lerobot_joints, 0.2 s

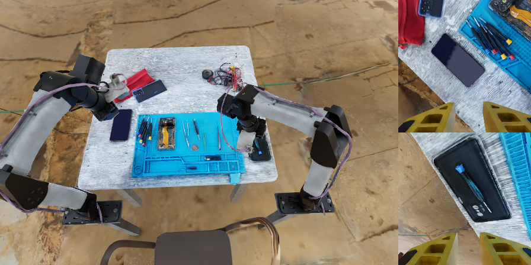R joints 48 106 89 -86 19 -106, 237 -222 133, 9 -39 -92, 42 85 -31, 19. L joints -21 82 88 -74 -4 30, 294 298 248, 39 -7 -92, -72 -65 -25, 24. Camera -170 13 876, 49 -3 -87, -5 -100 0
{"right_j1.pos": 47.7, "right_j2.pos": 106.1, "right_j3.pos": 88.8, "right_j4.pos": -86.3, "right_j5.pos": 19.3, "right_j6.pos": -105.8, "right_grip.pos": 20, "left_j1.pos": -21.4, "left_j2.pos": 81.8, "left_j3.pos": 88.4, "left_j4.pos": -73.9, "left_j5.pos": -4.2, "left_j6.pos": 29.7, "left_grip.pos": 25}

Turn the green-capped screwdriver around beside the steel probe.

{"right_j1.pos": 41.8, "right_j2.pos": 96.5, "right_j3.pos": 79.5, "right_j4.pos": -73.3, "right_j5.pos": 15.5, "right_j6.pos": -98.2, "right_grip.pos": 20, "left_j1.pos": -26.8, "left_j2.pos": 86.1, "left_j3.pos": 88.7, "left_j4.pos": -71.6, "left_j5.pos": -6.7, "left_j6.pos": 38.0, "left_grip.pos": 25}
